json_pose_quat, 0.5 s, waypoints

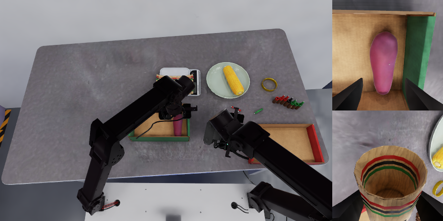R 245 -217 135, 46 -16 -88, 85 -21 48, 57. L 316 -20 90, 0 -9 -100, -3 -99 9, 48. Camera 0 -14 878, 41 4 -91, -2 -100 -5
{"right": {"position": [0.245, -0.217, 0.135], "rotation": [0.207, 0.767, 0.591, 0.137], "gripper": 0.057}, "left": {"position": [0.316, -0.020, 0.090], "rotation": [0.047, 0.999, -0.017, -0.001], "gripper": 0.048}}

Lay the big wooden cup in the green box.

{"right": {"position": [0.216, -0.156, 0.124], "rotation": [0.202, 0.705, 0.677, 0.067], "gripper": 0.046}, "left": {"position": [0.348, 0.006, 0.122], "rotation": [0.045, 0.982, -0.155, 0.095], "gripper": 0.010}}
